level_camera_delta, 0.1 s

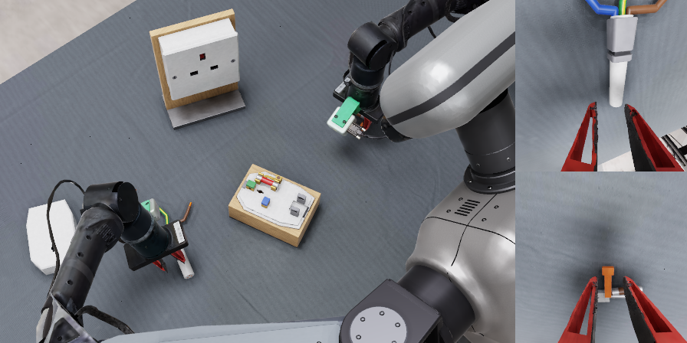R 208 1098 728, 2 100 -2, -77 3 64, 26. L -152 1088 421, 30 95 -3, 90 -28 34, 29. Camera 1132, 0 87 49, 100 0 0

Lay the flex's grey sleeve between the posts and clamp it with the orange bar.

R500503499500499501501 L500500500500500500501
